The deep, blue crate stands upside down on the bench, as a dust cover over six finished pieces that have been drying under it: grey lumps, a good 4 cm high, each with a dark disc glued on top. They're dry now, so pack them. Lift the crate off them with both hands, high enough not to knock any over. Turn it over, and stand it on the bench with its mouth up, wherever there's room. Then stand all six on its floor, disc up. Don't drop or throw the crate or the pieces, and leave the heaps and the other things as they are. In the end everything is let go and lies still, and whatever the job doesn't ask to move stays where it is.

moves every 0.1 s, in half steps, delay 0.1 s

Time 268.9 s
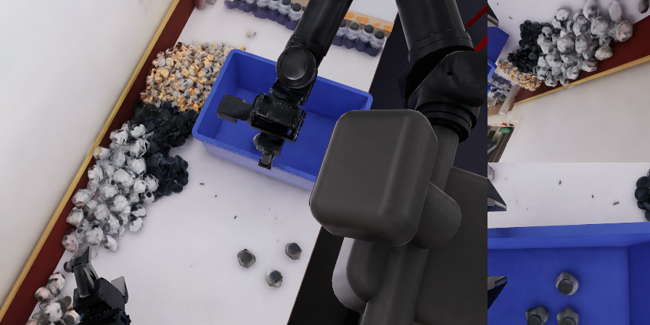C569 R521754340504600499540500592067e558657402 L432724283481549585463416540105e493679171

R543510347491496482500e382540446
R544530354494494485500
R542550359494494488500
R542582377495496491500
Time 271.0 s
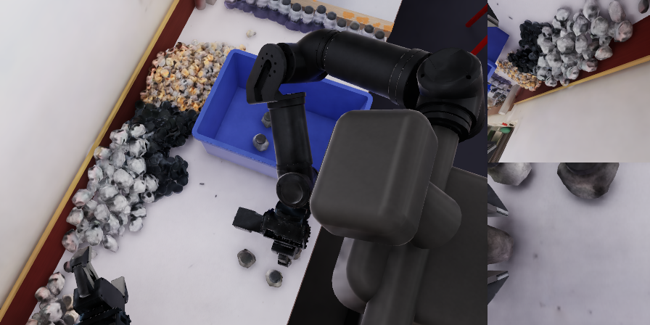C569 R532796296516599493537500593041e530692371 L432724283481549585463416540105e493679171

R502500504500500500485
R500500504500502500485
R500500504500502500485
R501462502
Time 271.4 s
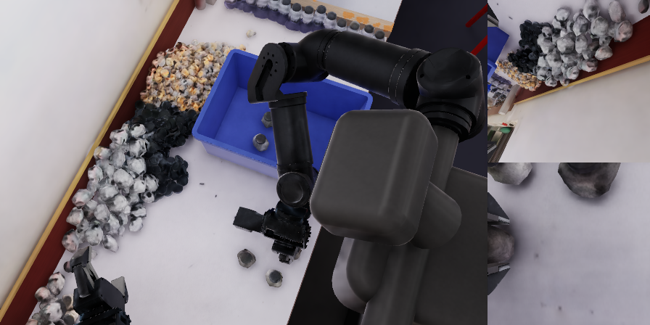C569 R532796297516599493538501593041e531691372 L432724283481549585463416540105e493679171

R501424502
R490386512
R485370528
R476368550
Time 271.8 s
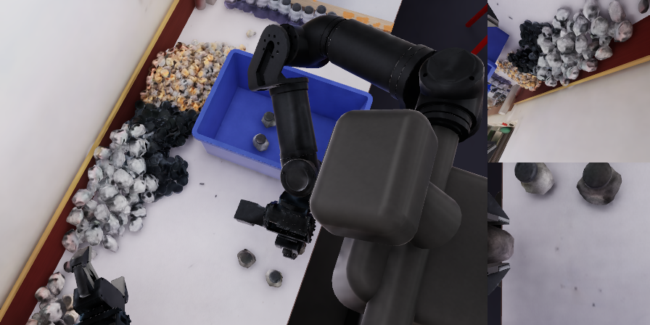C569 R533776299517598493537500593041e533682380 L432724283481549585463416540105e493679171

R471374567
R480392591
R490408608
R511440627
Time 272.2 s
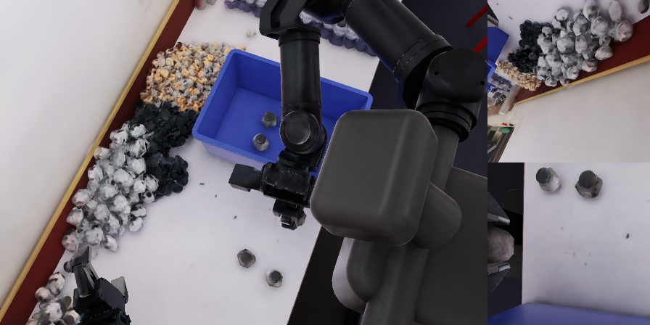C569 R532754316517598492536501593041e545666395 L432724283481549585463416540105e493679171

R525466636
R536486639
R538494636
R539498637
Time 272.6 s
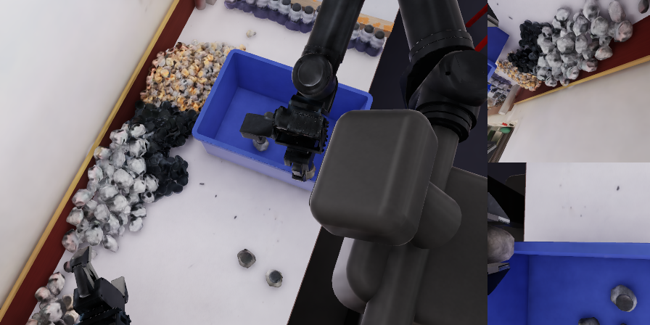C569 R540750343517598493535501594041e573656405 L432724283481549585463416540105e493679171

R538500636501506502490
R536520632501506502490
R535540626501506502490
R530580593
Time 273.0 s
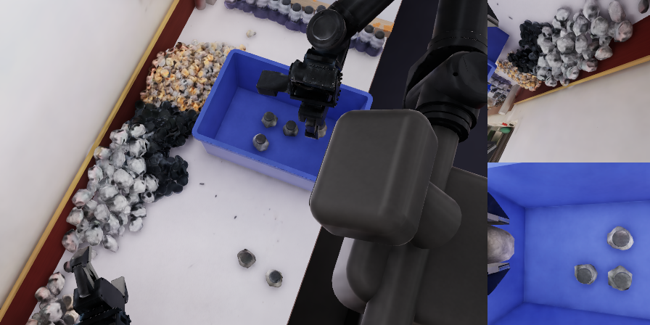C569 R548754369516598493536501593041e593656405 L432724283481549585463416540105e493679171

R520612561
R517630525
R514636506
R515608494502496495490e395522502
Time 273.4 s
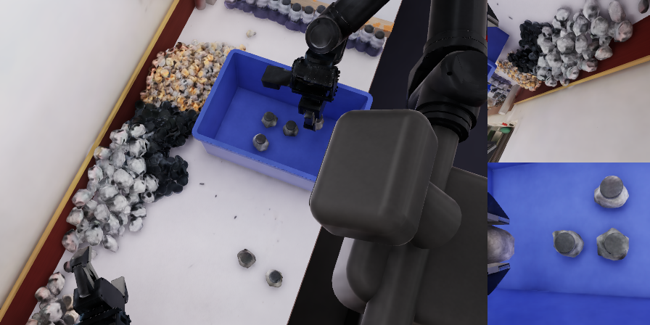C569 R548779377513599493539502592041e586659406 L432724283481549585463416540105e493679171

R518580495502496495490e421522495
R508538498
R504512500
hold
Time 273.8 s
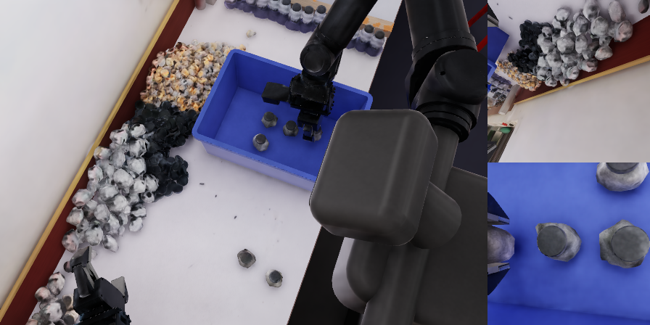C569 R550788377516599494538500593041e574662406 L432724283481549585463416540105e493679171

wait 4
R500518500
R500534500
R504532498
R504524498
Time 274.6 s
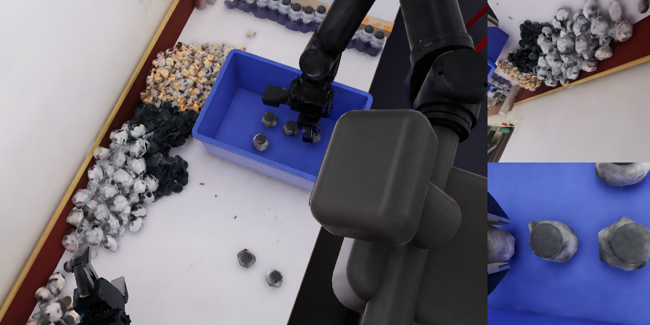C569 R550793377516599494538500593041e572664405 L432724283481549585463416540105e493679171

R499512498500500500516
R500504500500500500516
R500500500500500500512
hold
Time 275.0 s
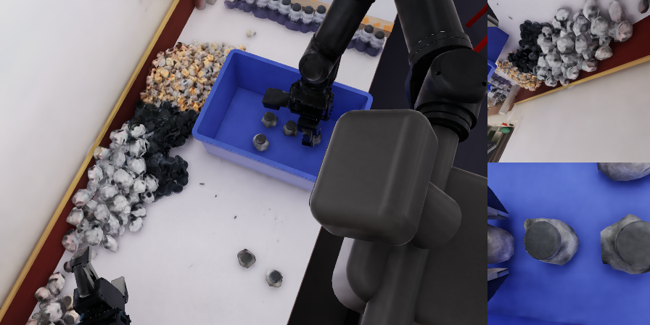C569 R551795377516599494537500593055e571665405 L432724283481549585463416540105e493679171

hold
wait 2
R498458501
R498416501
R491376500
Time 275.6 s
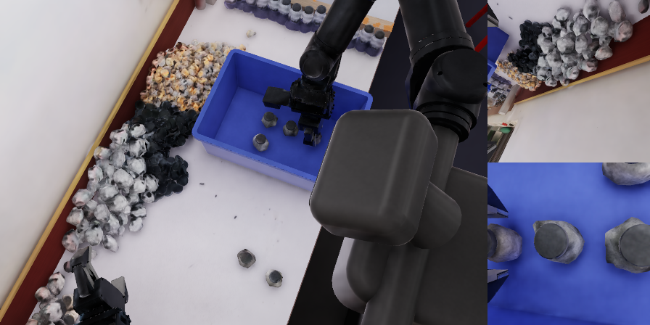C569 R552787377518598494536499593055e577662405 L432724283481549585463416540105e493679171

R487356497
R464362469501504511514
R442372444501504515514
R430416408502500517509
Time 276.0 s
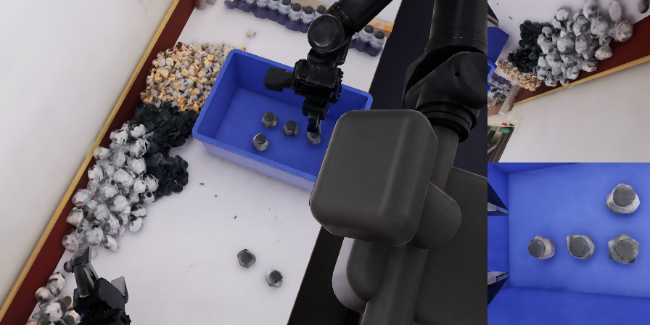C569 R548760371515599495538499593066e589655406 L432724283481549585463416540105e493679171

R419456386506498520500
R428482368504496516500
R433494366505494513500
R437502364504494512500e315506472
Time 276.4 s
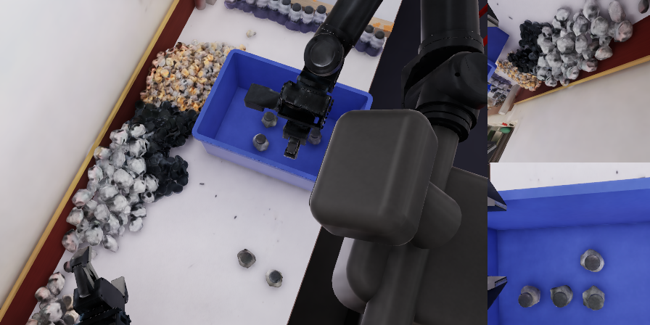C569 R530754348501600500540500592068e572654404 L432724283481549585463416540105e493679171

R437504359504494512500e316524448
R439516360505494511500
R444528356502494508500
R455550359500494504500
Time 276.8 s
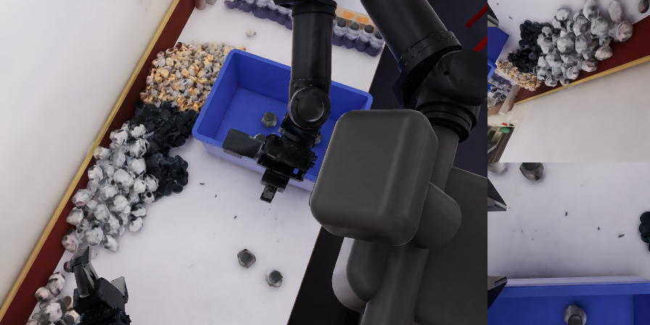C569 R515756321491600504539500592068e540662392 L432724283481549585463416540105e493679171

R456564365
R464580372
R466588376
R483594414
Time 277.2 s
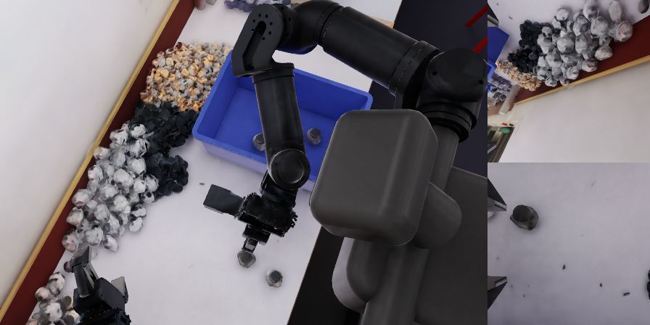C569 R506771297490599504538500593068e523677372 L432724283481549585463416540105e493679171

R494596449
R503562485e515552477
R506522495e516530496
R506504499
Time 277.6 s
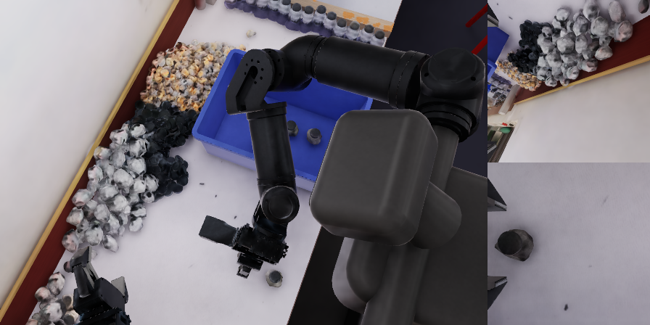C569 R505783291490599504537500593068e521686362 L432724283481549585463416540105e493679171

hold
hold
hold
R491520505
R484538508
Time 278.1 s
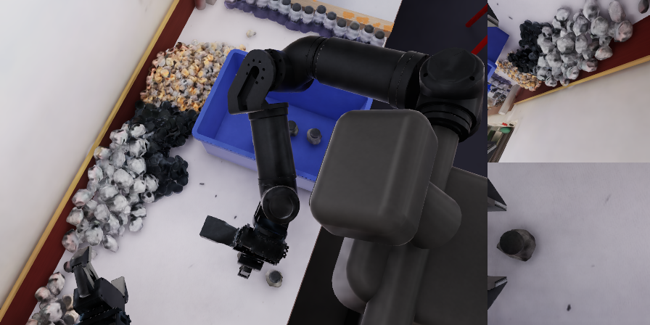C569 R504784291491599503537500593068e522688362 L432724283481549585463416540105e493679171

R489548505
R500550500e522540491
R504542498e527542495
R508534498
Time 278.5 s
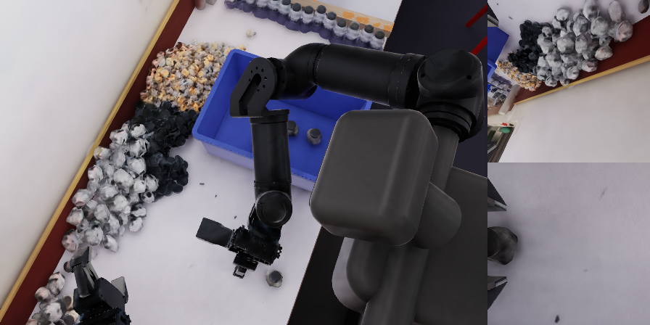C569 R502794292490599504537500593068e524692360 L432724283481549585463416540105e493679171

R504518500500502500460
R501504497499500503460
R503500496500500500469
R503500496500500500483
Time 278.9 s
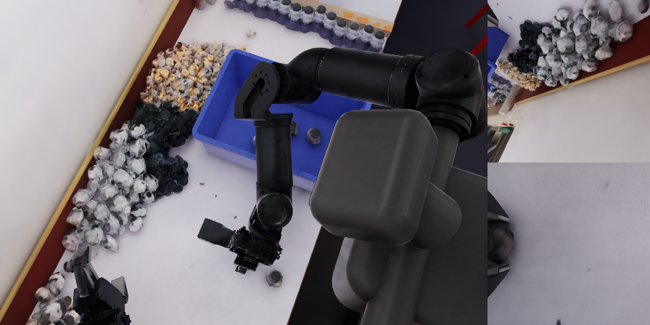C569 R502796292490599504538500593044e526695360 L432724283481549585463416540105e493679171

R501502497500500500483
R501500497500498500483
R502460499
R502418499
R503386523e508456563
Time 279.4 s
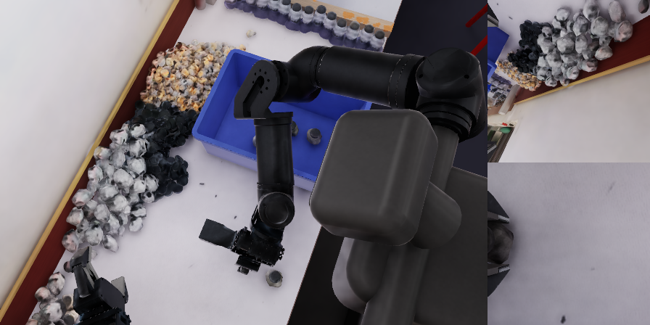C569 R504788291491599504537499593044e526692364 L432724283481549585463416540105e493679171

R509372549e519442585
R521380579
R524388595
R532404614
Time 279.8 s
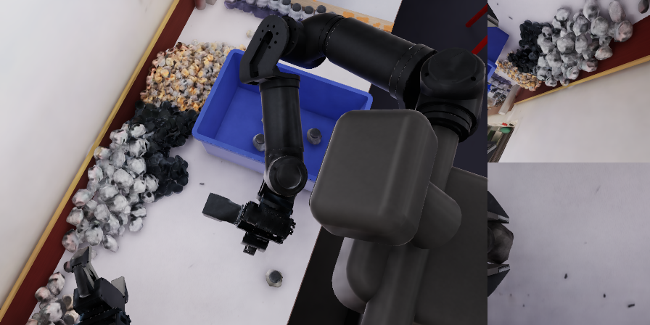C569 R509765304491600504536500593044e532679381 L432724283481549585463416540105e493679171

R533412620e581396605
R536434632e607396598
R534450640
R536472648
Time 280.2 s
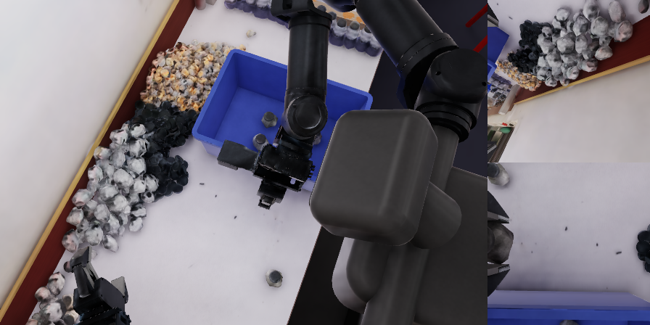C569 R518752329491600503535500594044e553663399 L432724283481549585463416540105e493679171

R537486650501506502490
R536506648501508502490
R533522647501508502490
R525570606503506501490
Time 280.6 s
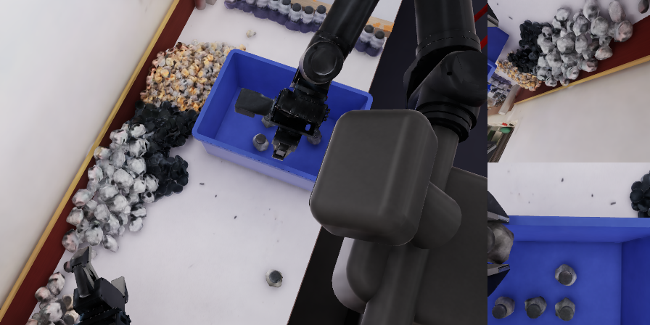C569 R526753357490600503535501594044e578657406 L432724283481549585463416540105e493679171

R513612570503506501490
R517640525
R516648505
R517620494e413540488
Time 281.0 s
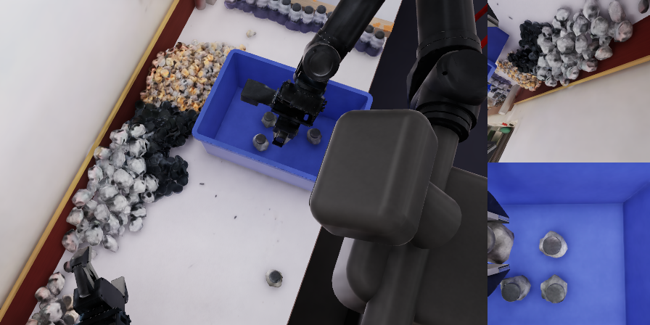C569 R526777366488599504539501592043e577661406 L432724283481549585463416540105e493679171

R518590495e435534486
R508544498
R506516499
R502502499
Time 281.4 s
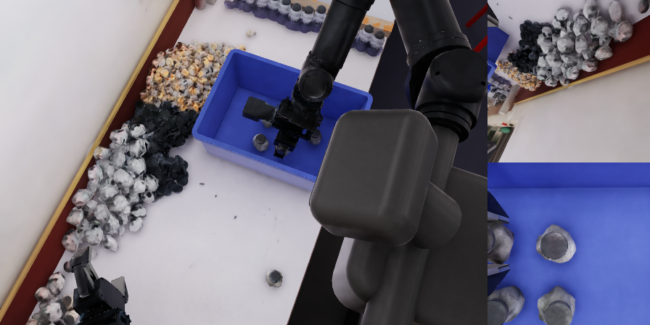C569 R528789366490599504538500593043e567666404 L432724283481549585463416540105e493679171

hold
hold
R498516501
R498534501
R500534500
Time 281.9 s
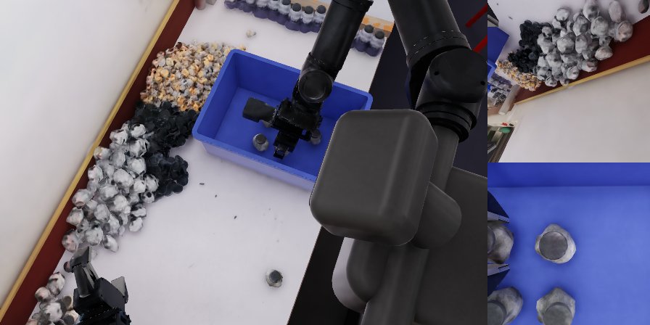C569 R528791366490599504538500593043e566667404 L432724283481549585463416540105e493679171

R501524497
R499512498500500500516
R499504498498500501516
R499502498498500501513
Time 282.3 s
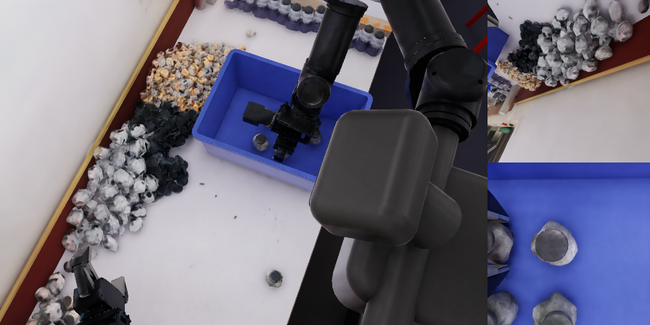C569 R528795366490599504538500593054e564670403 L432724283481549585463416540105e493679171

hold
hold
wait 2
R500460500
R500422500
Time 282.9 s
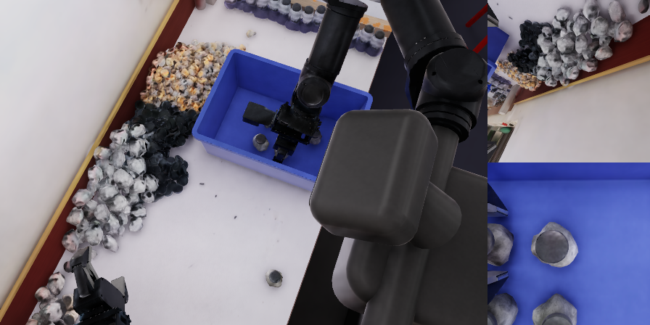C569 R528794366490599503538500593058e565668403 L432724283481549585463416540105e493679171

R493384504
R491364505
R486358487501502502511
R484362468498502501511
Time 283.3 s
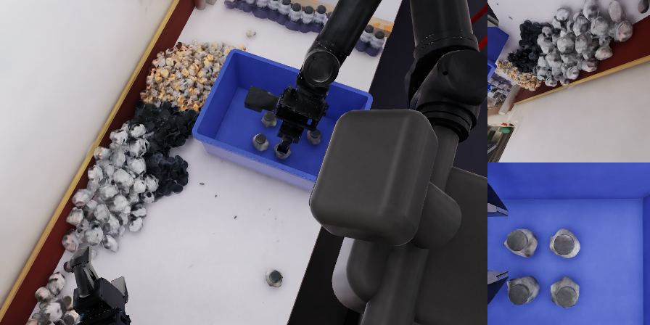C569 R530768365493600504538499593061e576658406 L432724283481549585463416540105e493679171

R479402421495498496507
R479444385494498492500
R488476358494494488500
R497494353494494485500
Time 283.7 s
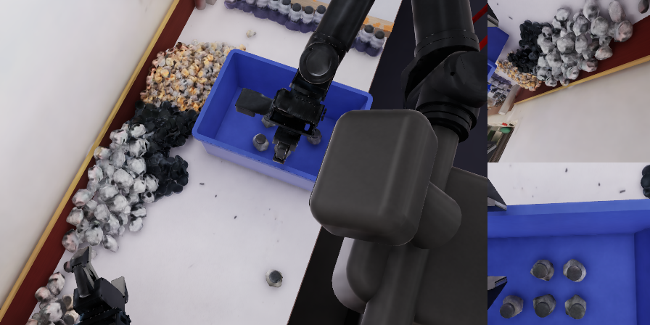C569 R526755348497600501540500592068e571655405 L432724283481549585463416540105e493679171

R499506350492494484500
R500512352492494484500
R498524355494496488500e363556413
R493534355495496491500e381568399
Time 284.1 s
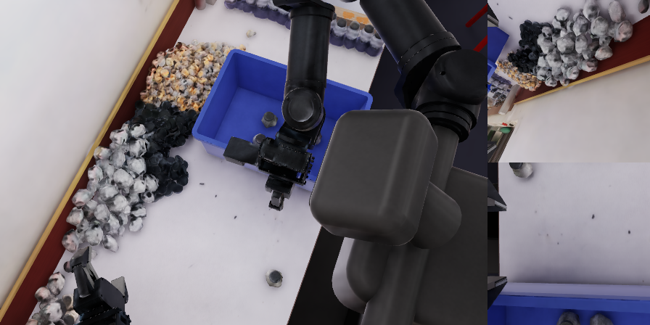C569 R524756320508600497539500592068e543663395 L432724283481549585463416540105e493679171

R494550361497494495500
R495562363497496495500
R499572370
R496576374
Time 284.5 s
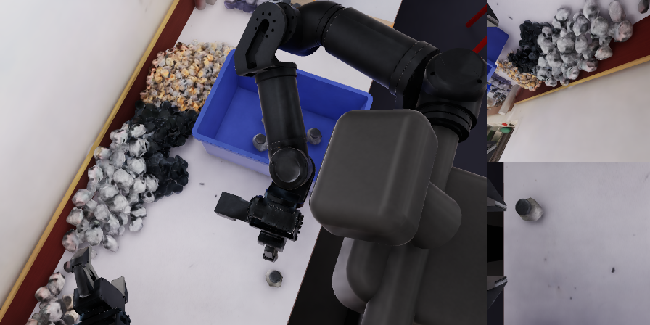C569 R521766293511599496538500592068e525677374 L432724283481549585463416540105e493679171

R501582414e499584420
R504586455e523576452
R511556486
R510518493
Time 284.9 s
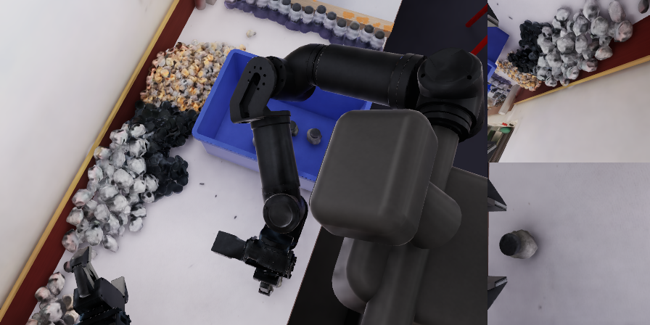C569 R520783279512599495538500593068e523691359 L432724283481549585463416540105e493679171

R504500495
hold
hold
R501520502
R500542504
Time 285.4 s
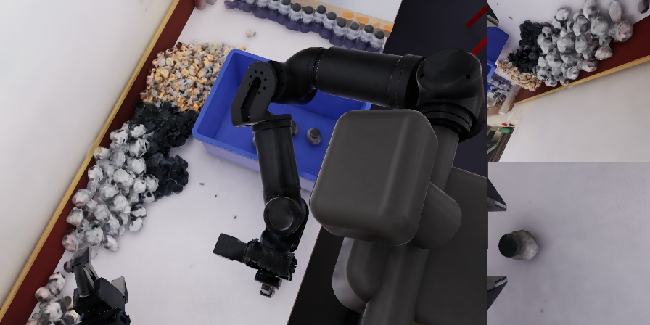C569 R520784278511599495538501593068e524694358 L432724283481549585463416540105e493679171

R503552505
R505550502e528540493
R504540500e532540497
R509532500
